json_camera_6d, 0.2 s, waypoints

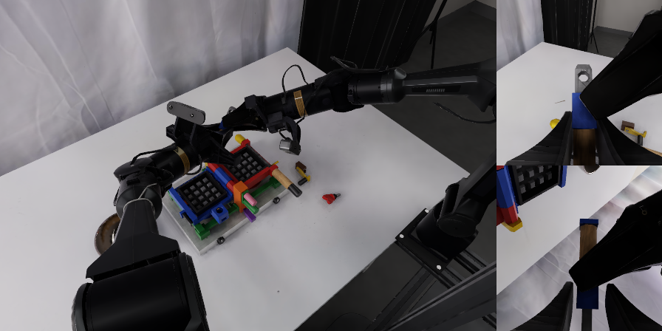R -31 -86 650, -92 23 33, -36 -10 -93, 27. L -51 -71 656, 52 -44 73, 84 38 -37, 18. Camera 697, 0 -61 -79
{"right": {"position": [-0.031, -0.086, 0.650], "rotation": [0.175, 0.968, -0.177, -0.358, -0.105, -0.928], "gripper": 0.027}, "left": {"position": [-0.051, -0.071, 0.656], "rotation": [0.119, -0.815, -0.568, 0.845, 0.383, -0.373], "gripper": 0.018}}

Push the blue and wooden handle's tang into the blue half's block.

{"right": {"position": [-0.012, -0.093, 0.645], "rotation": [0.158, 0.970, -0.185, -0.364, -0.117, -0.924], "gripper": 0.027}, "left": {"position": [-0.051, -0.071, 0.656], "rotation": [0.119, -0.815, -0.568, 0.845, 0.383, -0.373], "gripper": 0.004}}
